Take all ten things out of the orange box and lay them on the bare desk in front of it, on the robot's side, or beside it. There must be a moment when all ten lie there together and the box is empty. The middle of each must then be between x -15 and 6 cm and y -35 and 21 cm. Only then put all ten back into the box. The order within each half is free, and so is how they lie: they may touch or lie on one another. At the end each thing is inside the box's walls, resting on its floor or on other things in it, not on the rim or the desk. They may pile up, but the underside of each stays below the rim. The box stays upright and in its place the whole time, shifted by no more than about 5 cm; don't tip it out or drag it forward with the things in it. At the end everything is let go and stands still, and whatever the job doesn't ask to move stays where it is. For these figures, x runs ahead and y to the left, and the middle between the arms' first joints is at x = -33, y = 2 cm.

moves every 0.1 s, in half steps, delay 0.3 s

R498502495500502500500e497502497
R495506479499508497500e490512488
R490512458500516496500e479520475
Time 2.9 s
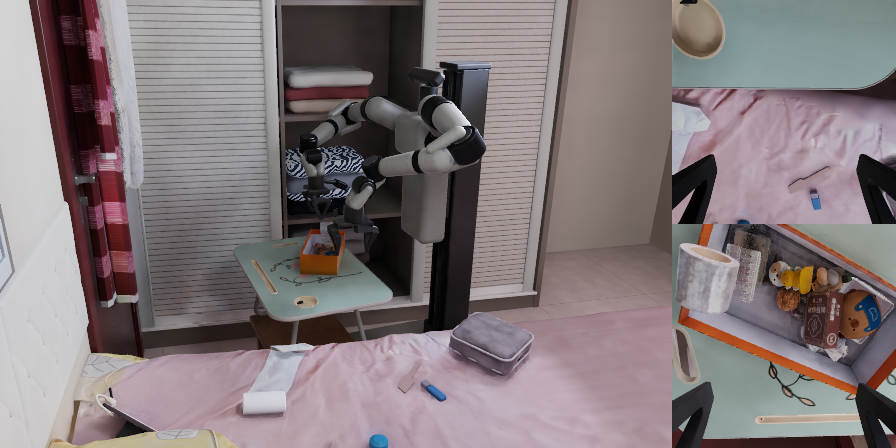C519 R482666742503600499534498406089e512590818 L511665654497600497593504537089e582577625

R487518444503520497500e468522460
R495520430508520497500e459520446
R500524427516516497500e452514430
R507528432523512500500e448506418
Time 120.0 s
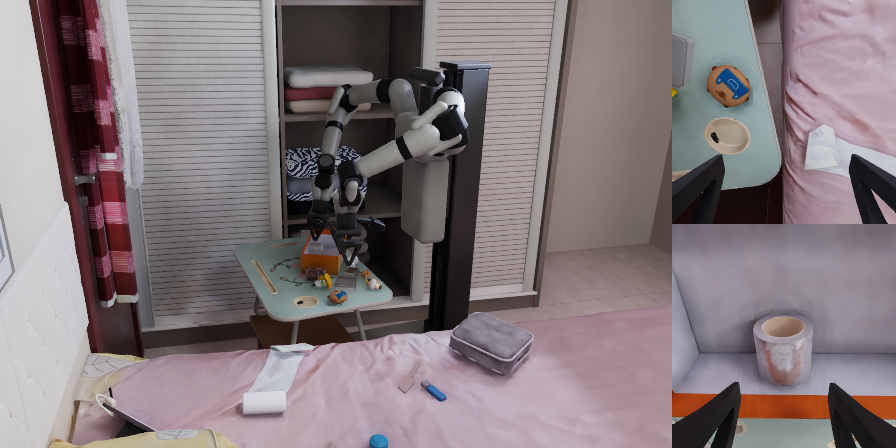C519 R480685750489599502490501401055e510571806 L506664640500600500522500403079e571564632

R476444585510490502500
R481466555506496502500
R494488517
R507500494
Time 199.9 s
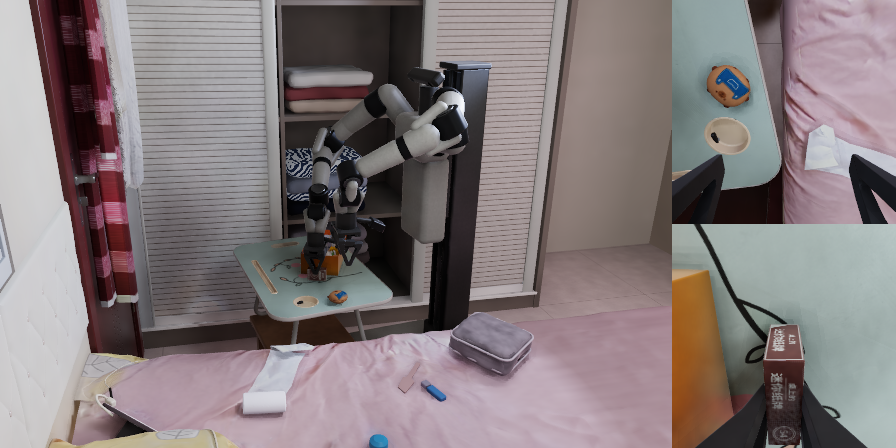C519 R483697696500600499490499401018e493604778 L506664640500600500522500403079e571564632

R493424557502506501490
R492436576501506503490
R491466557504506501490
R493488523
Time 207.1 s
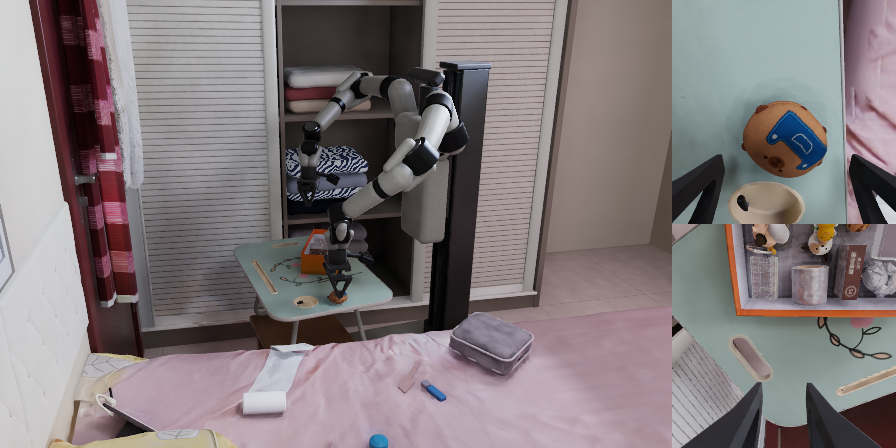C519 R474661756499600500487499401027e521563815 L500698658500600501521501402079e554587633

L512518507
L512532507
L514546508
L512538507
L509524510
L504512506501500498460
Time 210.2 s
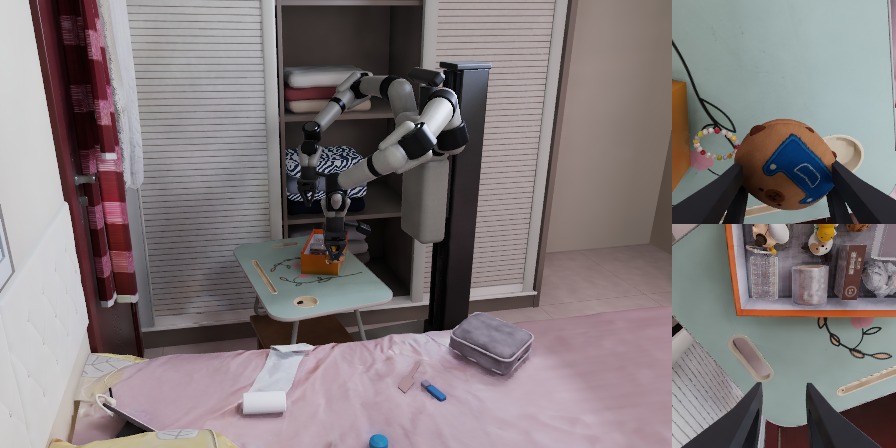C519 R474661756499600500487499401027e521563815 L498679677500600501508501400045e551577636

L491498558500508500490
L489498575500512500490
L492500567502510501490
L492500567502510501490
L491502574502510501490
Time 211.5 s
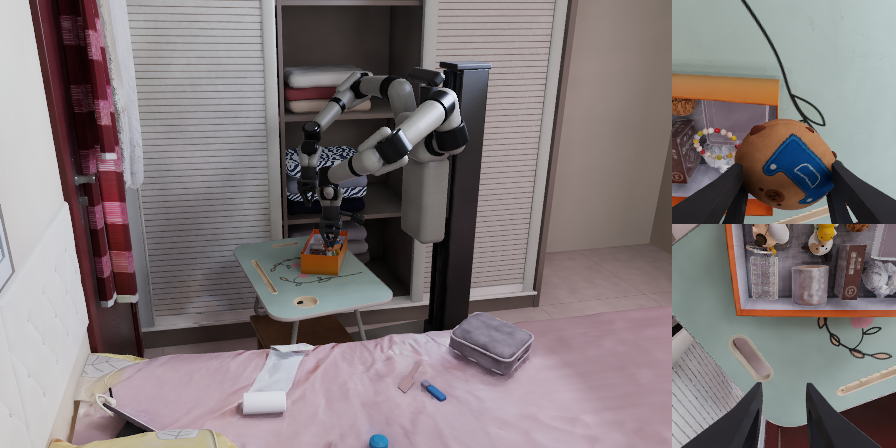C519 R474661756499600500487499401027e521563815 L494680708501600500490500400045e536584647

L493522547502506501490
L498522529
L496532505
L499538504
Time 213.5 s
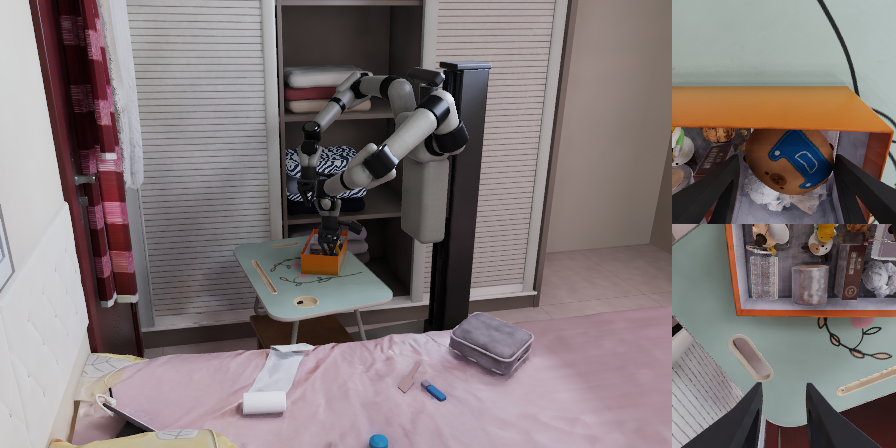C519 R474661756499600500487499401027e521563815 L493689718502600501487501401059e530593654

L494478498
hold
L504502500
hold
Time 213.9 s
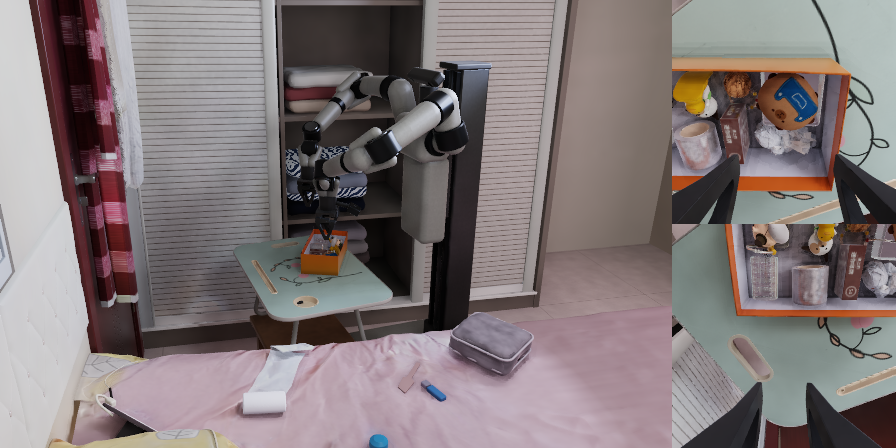C519 R474661756499600500487499401027e521563815 L491676718500600501487501401059e531585652

hold
hold
hold
hold
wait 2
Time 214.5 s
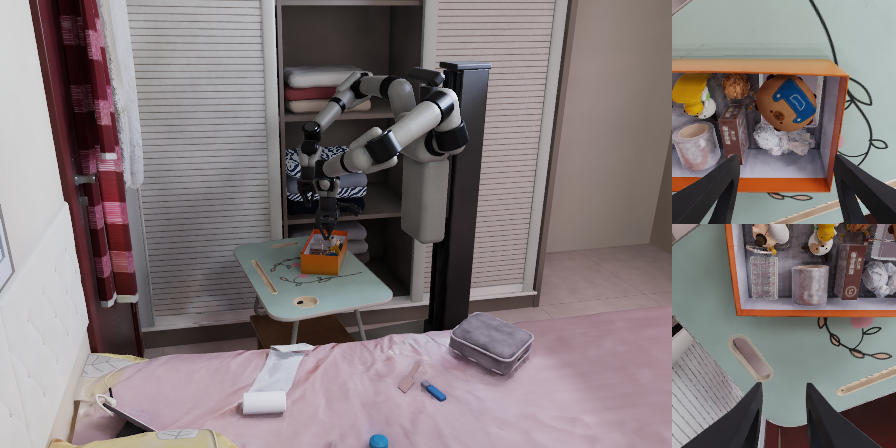C519 R474661756499600500487499401027e521563815 L492676718500600501487501401059e531585652

hold
hold
hold
hold
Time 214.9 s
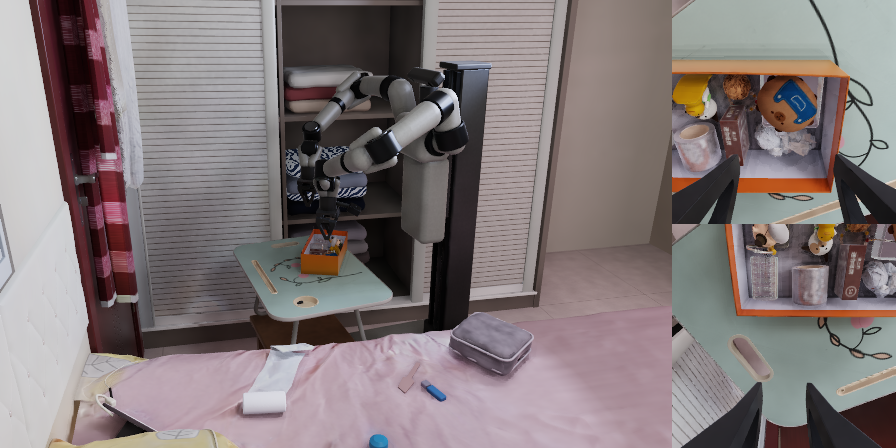C519 R474661756499600500487499401027e521563815 L492676718500600501487501401059e531585652

hold
hold
hold
hold
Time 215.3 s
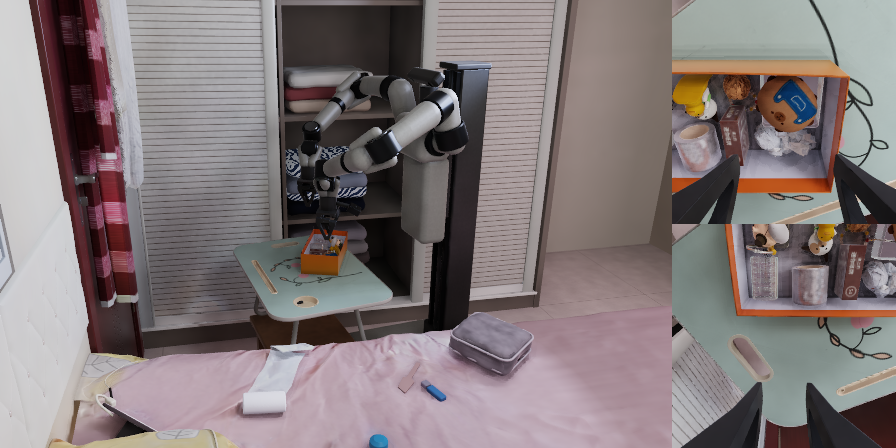C519 R474661756499600500487499401027e521563815 L492676718500600501487501401059e531585652

hold
hold
hold
hold
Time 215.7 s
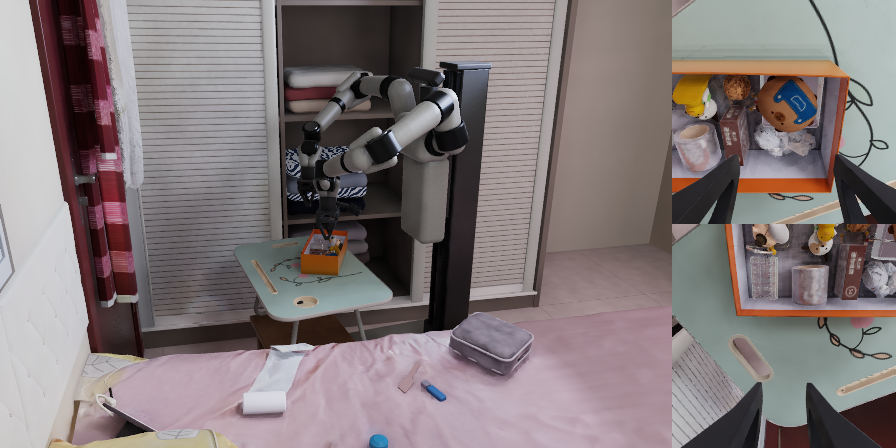C519 R474661756499600500487499401027e521563815 L492676718500600501487501401059e531585652

done
